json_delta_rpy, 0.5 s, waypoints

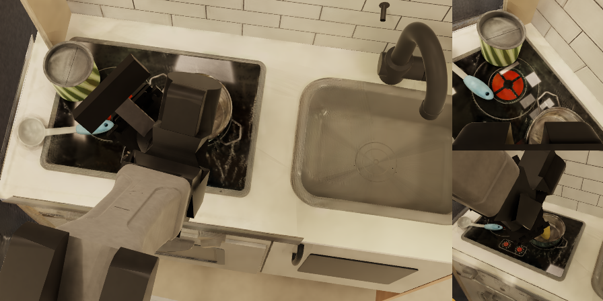R 369 -1 30, 58 38 -72, 74 -61 27, 6. Camera 98 -115 876, 29 4 -96, 14 -99 0

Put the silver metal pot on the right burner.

{"arm": {"position": {"x": -0.3, "y": 0.3, "z": -0.1}, "rotation": {"roll": -0.2, "pitch": -0.6, "yaw": 0.2}, "grip": 0.36}}
